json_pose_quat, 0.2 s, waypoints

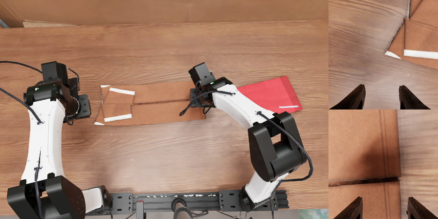R 370 -111 47, 28 0 -96, -2 -100 0, 41. L 291 313 160, 15 4 -99, 22 -98 0, 35. Camera 35 36 906, 33 0 -94, -2 -100 0
{"right": {"position": [0.370, -0.111, 0.047], "rotation": [0.001, -0.990, 0.010, -0.139], "gripper": 0.041}, "left": {"position": [0.291, 0.313, 0.160], "rotation": [0.010, -0.991, -0.111, -0.079], "gripper": 0.035}}

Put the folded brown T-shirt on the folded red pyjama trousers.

{"right": {"position": [0.363, -0.120, 0.021], "rotation": [-0.009, -0.993, 0.009, -0.121], "gripper": 0.040}, "left": {"gripper": 0.036}}
